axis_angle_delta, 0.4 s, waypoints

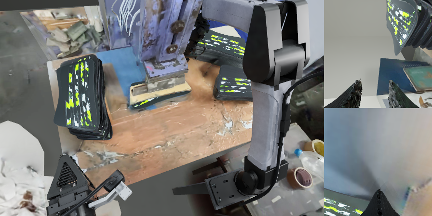R 426 -224 14, -9 34 -94, 11 -93 -35, 0. L 154 110 150, 99 9 -11, -11 -2 -99, 30. Camera 60 2 574, 36 -24 -90, -28 -95 14

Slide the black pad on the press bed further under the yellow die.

right position: -0.5 -0.2 0.1; rotation: -0.12 -0.98 -0.17 1.2
left position: 0.0 0.0 0.0; rotation: -0.19 0.14 0.97 0.1; gripper: 3.0
